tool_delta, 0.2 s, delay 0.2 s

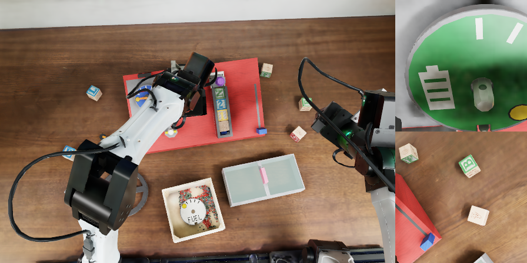R 310 665 269, 4 80 60, 84 30 -46, 88. L -38 803 382, -9 93 35, 99 6 10, 83. Camera 895, 1 93 36, 100 -1 0

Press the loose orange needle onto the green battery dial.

R500500500500500500501 L521504470496510496501
